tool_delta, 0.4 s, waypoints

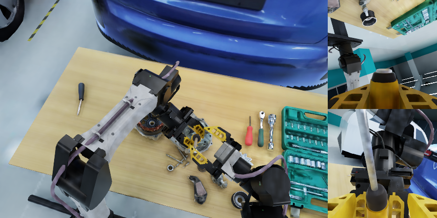R 94 528 198, -76 -10 64, 63 -36 69, 52. L 94 590 221, 72 55 -43, 66 -32 68, 22. Camera 824, 0 88 48, 100 0 0

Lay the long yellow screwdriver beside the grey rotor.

R498501503499499501500 L493505498498499503478
